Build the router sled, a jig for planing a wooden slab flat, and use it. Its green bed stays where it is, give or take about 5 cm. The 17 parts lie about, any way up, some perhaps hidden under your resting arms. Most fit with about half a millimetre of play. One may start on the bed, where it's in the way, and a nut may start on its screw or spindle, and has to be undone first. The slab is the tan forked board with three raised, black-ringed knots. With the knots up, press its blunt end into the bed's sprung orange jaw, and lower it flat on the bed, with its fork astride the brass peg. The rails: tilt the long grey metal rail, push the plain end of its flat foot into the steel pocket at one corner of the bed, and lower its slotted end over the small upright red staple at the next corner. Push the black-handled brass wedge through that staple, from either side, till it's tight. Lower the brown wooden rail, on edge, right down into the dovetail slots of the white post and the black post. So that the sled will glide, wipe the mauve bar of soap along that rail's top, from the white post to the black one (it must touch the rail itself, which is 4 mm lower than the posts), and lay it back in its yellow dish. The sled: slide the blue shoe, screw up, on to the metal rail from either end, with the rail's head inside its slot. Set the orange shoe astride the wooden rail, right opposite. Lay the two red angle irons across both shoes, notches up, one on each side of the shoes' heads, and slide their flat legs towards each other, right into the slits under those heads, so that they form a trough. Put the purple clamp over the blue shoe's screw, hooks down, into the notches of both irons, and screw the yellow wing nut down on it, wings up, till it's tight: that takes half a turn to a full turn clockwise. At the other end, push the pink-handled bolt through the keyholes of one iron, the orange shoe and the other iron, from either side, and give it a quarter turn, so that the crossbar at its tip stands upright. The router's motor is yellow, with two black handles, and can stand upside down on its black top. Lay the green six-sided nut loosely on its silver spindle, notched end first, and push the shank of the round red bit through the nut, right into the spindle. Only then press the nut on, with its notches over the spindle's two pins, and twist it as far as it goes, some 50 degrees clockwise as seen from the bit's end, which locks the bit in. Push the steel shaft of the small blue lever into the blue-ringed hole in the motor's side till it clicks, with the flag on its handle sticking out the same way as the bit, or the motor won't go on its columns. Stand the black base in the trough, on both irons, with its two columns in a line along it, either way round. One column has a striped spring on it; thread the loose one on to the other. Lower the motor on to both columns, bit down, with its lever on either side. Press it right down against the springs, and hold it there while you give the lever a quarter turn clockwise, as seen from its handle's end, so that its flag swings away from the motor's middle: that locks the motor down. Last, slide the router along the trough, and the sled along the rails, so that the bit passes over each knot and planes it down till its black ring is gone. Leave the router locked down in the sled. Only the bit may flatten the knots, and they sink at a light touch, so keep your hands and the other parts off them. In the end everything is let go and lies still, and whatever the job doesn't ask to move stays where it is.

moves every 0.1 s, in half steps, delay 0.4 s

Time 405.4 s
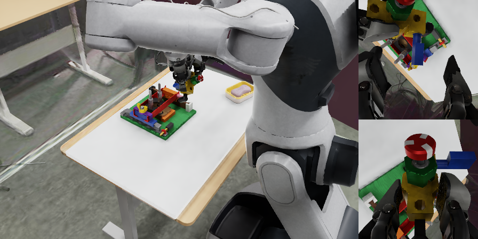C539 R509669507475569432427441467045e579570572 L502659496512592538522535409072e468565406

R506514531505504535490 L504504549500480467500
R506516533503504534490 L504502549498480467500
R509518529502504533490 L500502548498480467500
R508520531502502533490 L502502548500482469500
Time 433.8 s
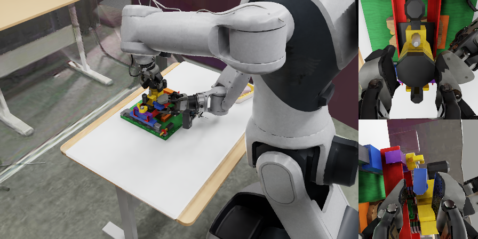C539 R477694507402496481501402518033e583634544 L477686523517597520581498441045e477587441

R545500510
R526498505e544512505
R521498506e550516499
R522498512
R522500510
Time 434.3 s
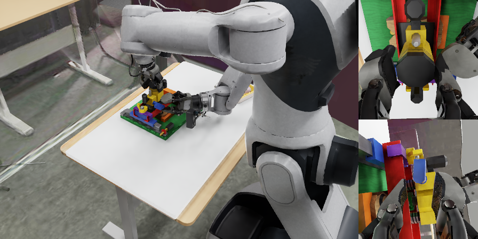C539 R482694508402496481501402518033e585634546 L477686523517597520581498441045e477587441

R517496507
R513494505e534510497
R514496504e537514491
R514498508
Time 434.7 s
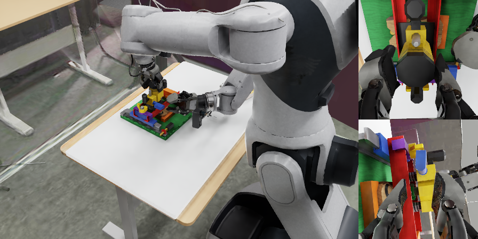C539 R487694509402496481500402518033e593636547 L477686523517597520581498441045e477587441

R513498505
R507494504
R501494504e516506494
R499494502e515508491
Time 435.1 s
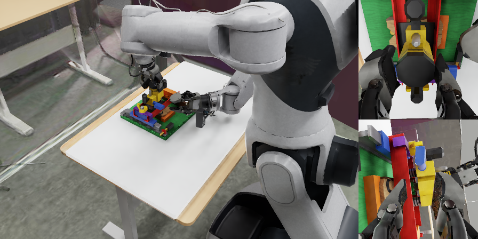C539 R490694510402496481501402518033e598637547 L477686523517597520581498441045e477587441

R499496504
R498496501
R496494501
R498494501
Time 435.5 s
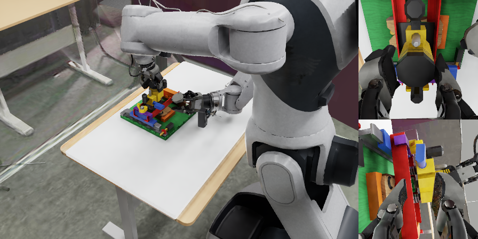C539 R492694510402496481501402518033e601637547 L477686523517597520581498441045e477587441

R498494501
R498494501
R496494499
R496494499
R498496501
R498496501
R498496501
R498496501
R498496501
R498496501
R498496499
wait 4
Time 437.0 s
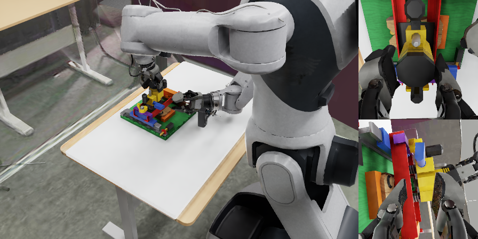C539 R492694510402496481501402518033e602638546 L477686523517597520581498441045e477587441

R506500502
R512502503 L501502498
R514502504 L501500498
R516502502e527508491
R516502500e532510488 L501498498
R519506505
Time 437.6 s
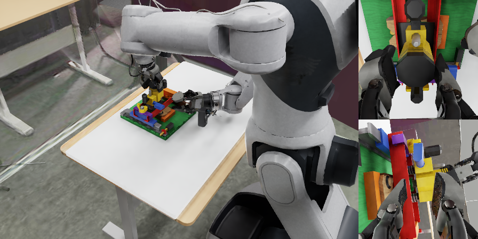C539 R492693510402495481501402518033e602638546 L477686523517597520581498441045e477587441

R518504503
R516502502 L500496500
R512500501e521506489
R512502501e524508488 L500496500
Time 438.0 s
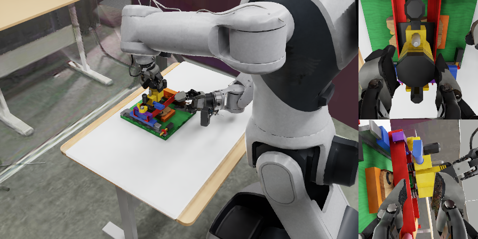C539 R495694511402495481501402517033e606638546 L477686522516597520581498442045e477586441

R514504502 L500496500
R516504502 L500494500
R516502502 L499494502
R516502502e523504492 L499494502
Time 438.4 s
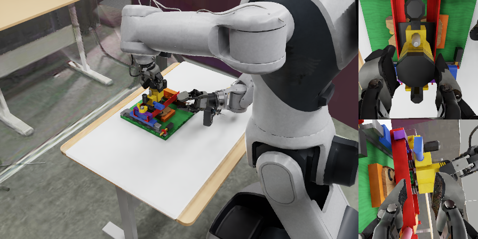C539 R497694511402495480501402517033e609639545 L477686522516597520581498441045e477586441

R516502500e526506488 L499494504
R518504503 L499492504
R518504503 L499492504
R512502501 L499492504
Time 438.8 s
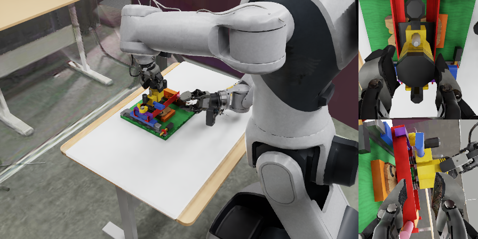C539 R500694512402495480501402517033e612639545 L477686522516597520581498441045e477586441

R512500501 L501492504
R515500500e522504487 L500494506
R516502500e527504484 L502496509
R518504503 L502496509
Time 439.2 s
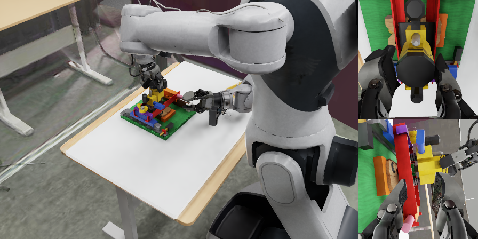C539 R503694512402496481501402518033e616639544 L477685522516597519581498441045e477586441

R516502500 L502496509
R516502502 L502496509
R516500502 L502496509
R516500502e522502487 L502496509
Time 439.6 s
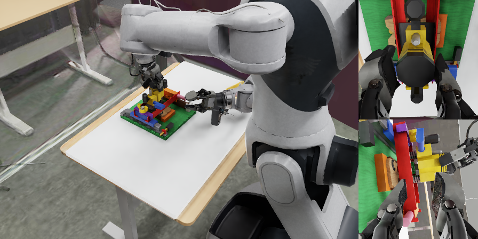C539 R505694513402495481501402517033e619639543 L477685522516597519581498441045e477586441

R512502501e521504483 L502496507
R506504502 L505496512
R501502496 L508496517
R501502496 L509496515
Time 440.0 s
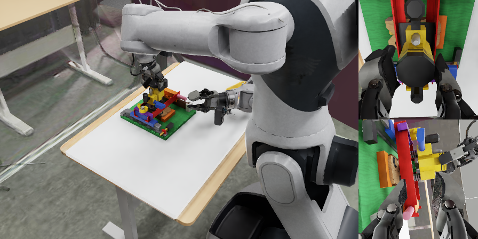C539 R508694513402495480501402517033e621639543 L478685523516597519581498441045e478586442

R501502496 L507496514
R501502496e510506484 L508496517
Re511506480 L508496517
L507496514
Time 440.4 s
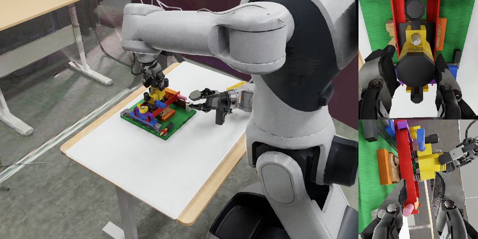C539 R509694514402495481501402517033e624639541 L479685524516597519581498441045e478586443

L508496517
L509496515
L509496515
L508496517
